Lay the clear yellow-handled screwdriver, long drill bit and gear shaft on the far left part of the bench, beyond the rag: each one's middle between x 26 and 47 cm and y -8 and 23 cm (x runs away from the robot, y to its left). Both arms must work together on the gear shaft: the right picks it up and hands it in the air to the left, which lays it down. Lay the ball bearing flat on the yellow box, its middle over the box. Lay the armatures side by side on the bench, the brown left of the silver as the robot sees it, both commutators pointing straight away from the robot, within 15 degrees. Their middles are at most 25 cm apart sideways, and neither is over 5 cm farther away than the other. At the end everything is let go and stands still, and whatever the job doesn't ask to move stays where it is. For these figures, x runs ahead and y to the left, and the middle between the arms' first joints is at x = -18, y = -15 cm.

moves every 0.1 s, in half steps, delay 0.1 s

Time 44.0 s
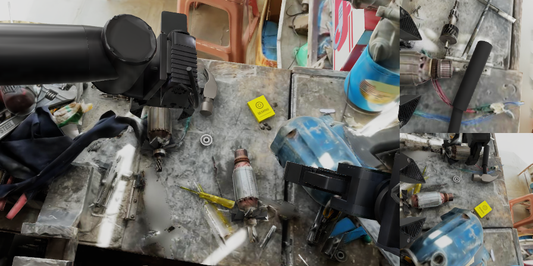C568 R534633287473587540594534490051e620578210 L471680333476597508597524502081e415582297

L498506500500500502460
L498504500500500502460
L498502500500500500460
L498502500500500500460
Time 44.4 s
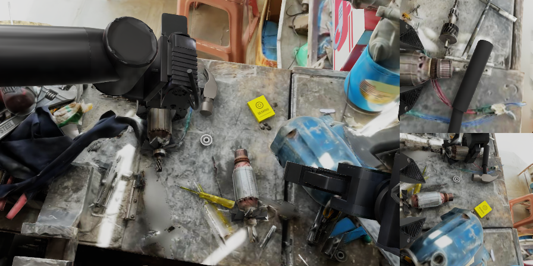C568 R534633287473587540594534490051e620578210 L471681333476597509597524502052e415583297

L500502500500500500460
L500502500500500500460
L498502500500500500460
hold
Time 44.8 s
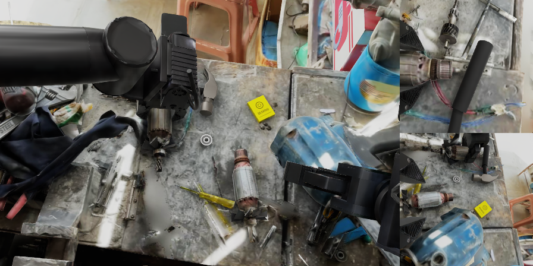C568 R534633287473587540594534490051e620578210 L471681333476597509597524502052e415582297

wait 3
L504480499
L508456500
L513438501
L519428510
L512450508
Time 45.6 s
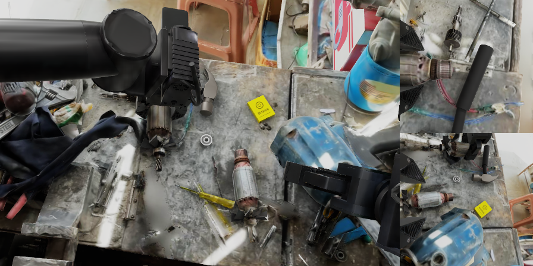C568 R534633287473587540594534490051e620578210 L472673332475597507597525502052e415580297

L508474508
L503488505
L505488503
L505488503
L503488503
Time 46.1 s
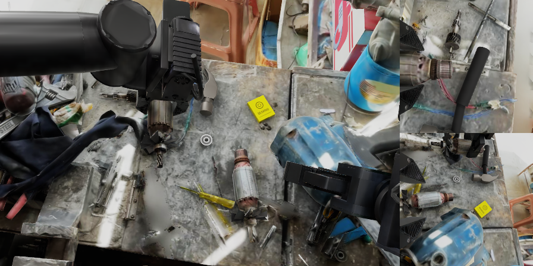C568 R534633287473587540594534490051e620578210 L472671332475597508597525502052e414578297

L503490503
L502494502
hold
hold
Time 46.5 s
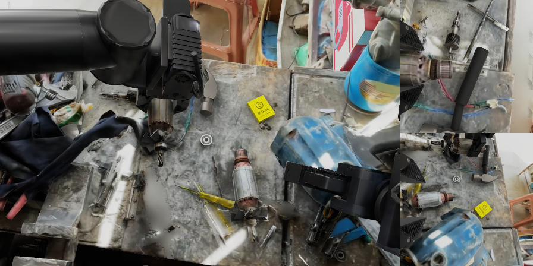C568 R534633287473587540594534490051e620578210 L473670333476597508597524502052e414578297

hold
L509502474500504500490
L517504447500508500490
L520504430498512500490
L514504433498512500490
L508504433500512500490
